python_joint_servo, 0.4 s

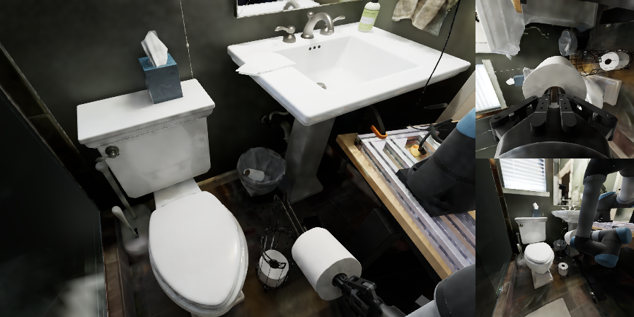R joints -140 -16 98 49 -206 48, 297 136 668, 35 -87 -34, -6 34 -94, 13. Camera 565 273 1275, -11 -68 -72, -99 16 0
arm.servo_j([-2.442, -0.287, 1.718, 0.851, -3.604, 0.836])
arm.gripper.move(0.013)

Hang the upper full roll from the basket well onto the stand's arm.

arm.servo_j([-2.504, -0.247, 1.738, 0.766, -3.530, 0.790])
arm.gripper.move(0.040)
